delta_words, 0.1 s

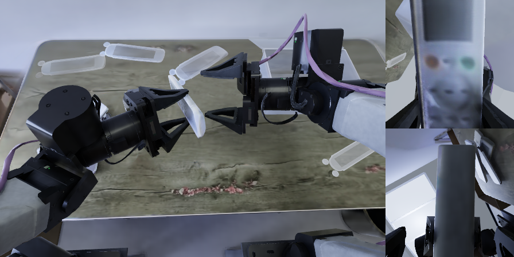R 43 343 255, -96 24 14, 15 87 -46, 81. L -6 340 224, 84 13 52, -16 -86 48, 51. Camera 557, 3 88 47, 100 -3 0

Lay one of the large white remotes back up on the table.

R right 0 close 1 L left 1 up 2 away 1 tipaway 0 close 14
